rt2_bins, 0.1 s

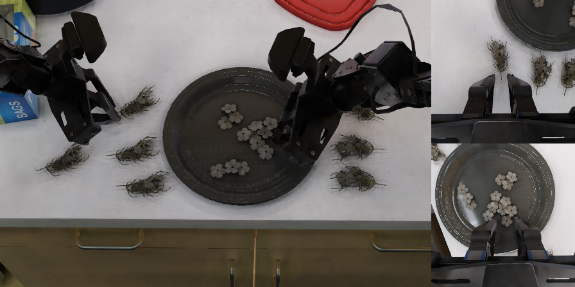R 477 -49 25, 19 51 -84, 94 -34 0, 30. L 507 199 22, 22 -50 -84, -92 -39 0, 21. Camera -1 -1 852, 48 5 -88, 3 -100 -4

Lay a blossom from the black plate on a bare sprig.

0 128 128 126 128 128 128 145 128 128 127 128 128 128 180
